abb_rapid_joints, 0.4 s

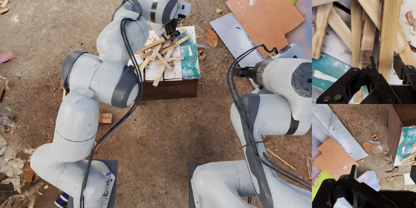R joints 6 -66 -15 -160 -16 124 1, 345 -320 639, 48 -1 -88, 1 100 0, 88. L joints -26 40 2 -81 -9 120 36, 649 -58 372, -5 -9 -99, 84 54 -9, 36. Camera -37 -22 1402, 32 2 -95, 4 -100 -1
T_ROB_R: MoveAbsJ [6.3,-65.6,-15.2,-159.9,-15.7,124.0,1.2], vmax, fine, tool0;
T_ROB_R: g_MoveTo 87.6;
T_ROB_L: MoveAbsJ [-26.0,40.1,2.1,-81.2,-9.2,120.1,36.3], vmax, fine, tool0;
T_ROB_L: g_MoveTo 36.1;

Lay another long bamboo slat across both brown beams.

T_ROB_R: g_MoveTo 87.2;
T_ROB_L: MoveAbsJ [-26.0,40.1,2.1,-81.2,-9.2,120.2,36.3], vmax, fine, tool0;
T_ROB_L: g_MoveTo 32.5;
